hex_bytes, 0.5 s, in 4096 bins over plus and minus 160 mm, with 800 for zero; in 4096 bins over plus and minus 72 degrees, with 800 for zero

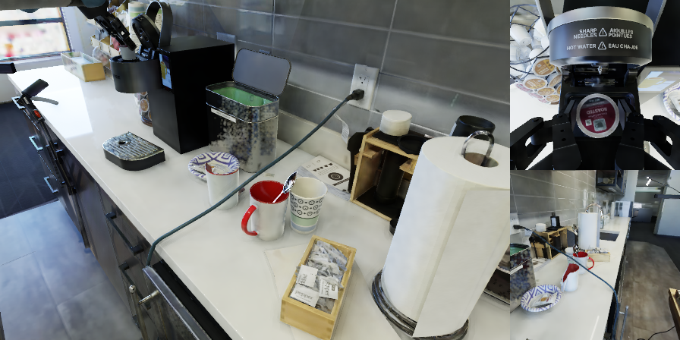R -378 190 1031, 42 83 37, 67 -1 -75, 47. Camera 528, 1 52 86, 100 -2 0

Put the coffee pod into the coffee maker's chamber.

7DB7FD82C8028028003DF
